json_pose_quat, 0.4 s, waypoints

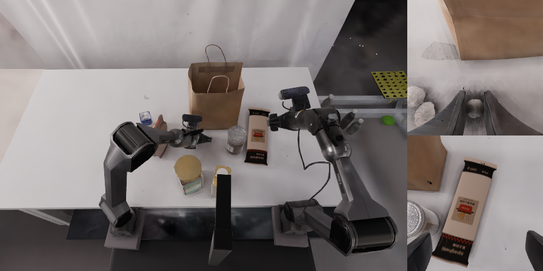R 267 -251 238, 55 8 -83, 14 -99 0, 86. L 339 63 17, 55 -1 -83, -12 -99 -7, 14. Camera -183 14 900, 51 0 -86, 0 -100 0
{"right": {"position": [0.267, -0.251, 0.238], "rotation": [0.022, -0.954, -0.067, -0.291], "gripper": 0.086}, "left": {"position": [0.339, 0.063, 0.017], "rotation": [0.016, -0.955, 0.069, -0.288], "gripper": 0.014}}

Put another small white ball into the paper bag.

{"left": {"position": [0.319, 0.065, 0.185], "rotation": [-0.076, -0.959, 0.040, -0.272], "gripper": 0.012}}
